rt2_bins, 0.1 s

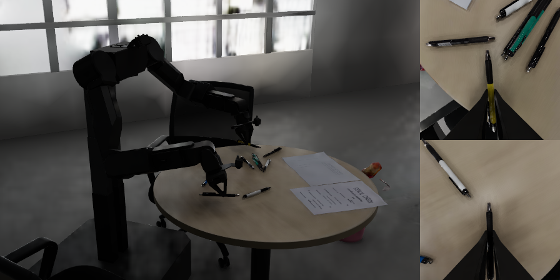R 517 -229 45, 34 9 -94, 35 -94 3, 9. L 455 303 44, 30 -14 -94, -45 -89 -1, 11. Camera 993 -1665 797, -32 88 -34, 94 34 0

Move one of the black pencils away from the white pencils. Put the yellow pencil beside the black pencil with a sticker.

0 122 122 126 129 128 114 246 132 135 127 128 127 142 241
